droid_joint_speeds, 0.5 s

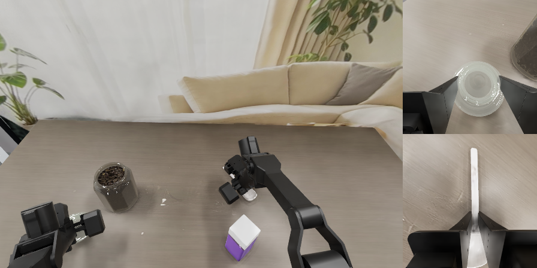R joints 11 137 113 -46 0 -26, 536 -117 18, 35 6 -93, 58 -80 16, 7. L joints 26 91 41 4 0 0, 355 397 47, 62 31 -72, 44 -90 -1, 57. Camera 106 17 686, 72 2 -70, 5 -100 2

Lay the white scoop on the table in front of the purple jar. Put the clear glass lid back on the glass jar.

[0.00, -0.03, 0.17, -0.20, 0.00, 0.00, 1.00, -0.09, -0.27, 0.62, -0.89, -0.07, -0.07, 0.45]
